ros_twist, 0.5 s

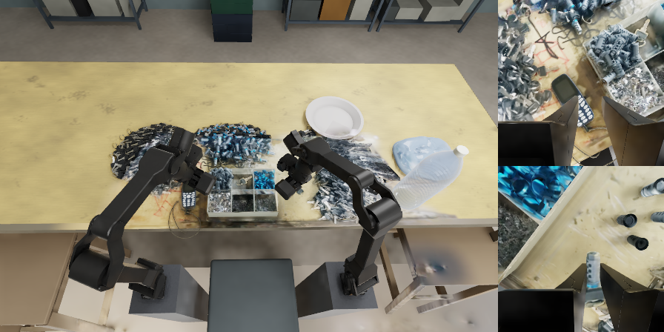R 322 -155 63, 4 5 -100, 66 -75 -1, 10. L 309 197 164, 38 -13 -92, -48 -87 -8, 22. Camera -121 38 908, 53 -3 -85, -2 -100 2

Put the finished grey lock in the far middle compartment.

right_twist: {linear: {x: 0.032, y: 0.110, z: 0.026}, angular: {x: 0.02, y: -0.08, z: -0.13}}
right_gripper: {position: 0.005}
left_twist: {linear: {x: 0.000, y: 0.000, z: 0.000}, angular: {x: 0.00, y: 0.00, z: 0.00}}
left_gripper: {position: 0.023}
